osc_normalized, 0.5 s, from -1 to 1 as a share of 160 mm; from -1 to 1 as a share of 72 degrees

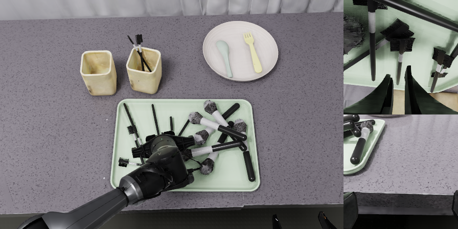R 177 -280 35, 94 7 -33, 6 -100 -3, 100. L 372 40 51, 62 12 -78, -21 98 -3, 17. Camera 8 -2 857, 47 1 -88, 1 -100 -1

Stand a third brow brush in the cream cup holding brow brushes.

[0.000, 0.000, 0.000, 0.000, 0.000, 0.000, -1.00, 0.028, -0.002, -0.059, 0.000, 0.000, 0.000, 0.66]
